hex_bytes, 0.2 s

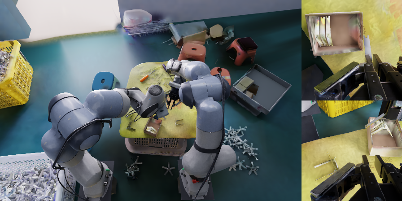R 136 1085 604, -33 55 -77, -93 -6 36, 18. L 64 1047 536, 12 99 12, 41 -16 90, 10. Camera 1188, 0 85 52, 100 0 0

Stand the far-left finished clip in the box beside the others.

78B6ED8247E357DB8AC8E88078F7C38147D674AEBB
